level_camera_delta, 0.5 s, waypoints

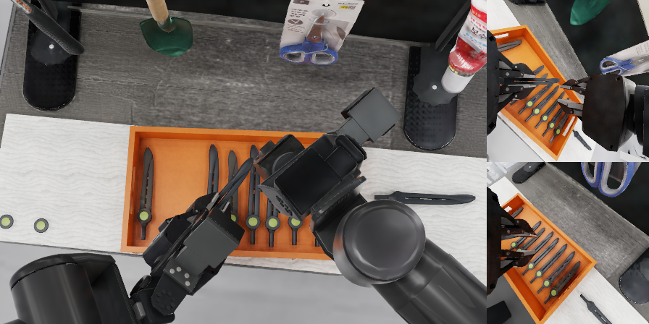R 41 842 162, -16 97 19, 63 25 -73, 27. L -39 856 117, 33 67 66, 76 23 -61, 12. Camera 950, 0 98 21, 100 0 0

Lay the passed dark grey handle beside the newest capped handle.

R586510495493527497498 L476516513493456486488
